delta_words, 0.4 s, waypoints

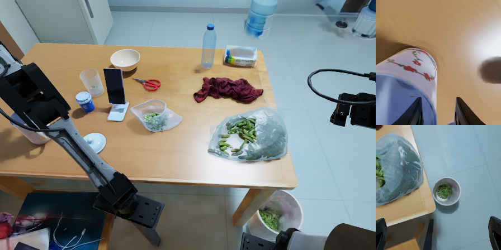R 387 380 290, 17 88 44, 95 -2 -32, 98. L -546 573 503, -11 99 9, 65 0 76, 33. Camera 698, 0 80 60, 100 0 0

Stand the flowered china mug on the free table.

R right 0 L left 1 down 12 near 4 tipright 1 close 1
